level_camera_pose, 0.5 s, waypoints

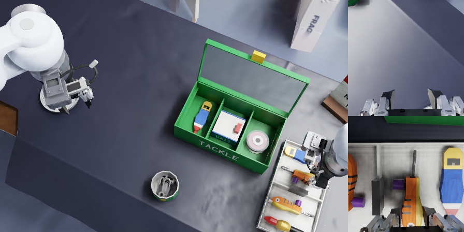R 372 1009 231, 0 100 1, 38 -1 92, 30. L -231 824 359, 0 100 1, -95 1 -30, 49. Camera 1026, 0 92 38, 100 0 0
R593752308500600501538499592030 L442706340500600501405501470049

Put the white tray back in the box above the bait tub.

R593752308499600500537500593045 L442706340500600501405501470050
